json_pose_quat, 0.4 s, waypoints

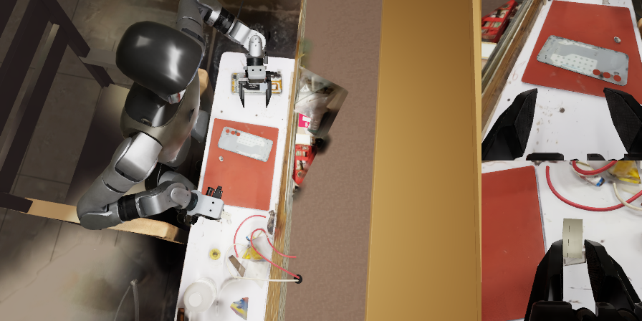R 175 -161 49, 67 4 -74, 3 -100 -2, 18. L 164 172 74, 29 -79 -53, -94 -35 1, 62. Camera 268 -267 1024, -9 26 -96, 94 33 0
{"right": {"position": [0.175, -0.161, 0.049], "rotation": [0.015, -0.933, -0.013, -0.360], "gripper": 0.018}, "left": {"position": [0.164, 0.172, 0.074], "rotation": [0.280, 0.722, -0.495, 0.395], "gripper": 0.062}}

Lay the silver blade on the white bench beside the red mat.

{"right": {"position": [0.163, -0.192, 0.040], "rotation": [0.022, -0.925, -0.052, -0.376], "gripper": 0.000}, "left": {"rotation": [0.280, 0.721, -0.495, 0.395], "gripper": 0.064}}
